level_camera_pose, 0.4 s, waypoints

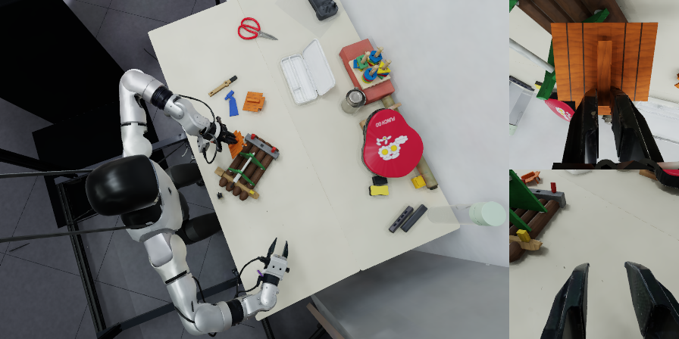R 83 920 -63, 29 37 88, 95 0 -31, 29. L -67 911 272, 61 79 -4, -29 26 92, 9. Camera 1040, 0 98 19, 100 0 0
R521730234529537588595500469029 L483728318561579496471526592009

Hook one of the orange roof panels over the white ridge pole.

L481727313564575483504518598000
